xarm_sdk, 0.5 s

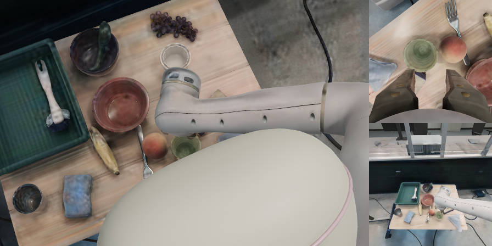R 421 -85 158, 4 1 -100, 57 82 3, 49. Camera 122 33 1277, 27 -12 -96, -41 -91 0
arm.set_servo_cartesian([420.8, -85.4, 157.9, 178.3, 1.7, 145.2])
arm.set_gripper_position(270)

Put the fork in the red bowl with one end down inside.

arm.set_servo_cartesian([409.6, -58.7, 143.0, 179.1, 1.5, 153.5])
arm.set_gripper_position(264)
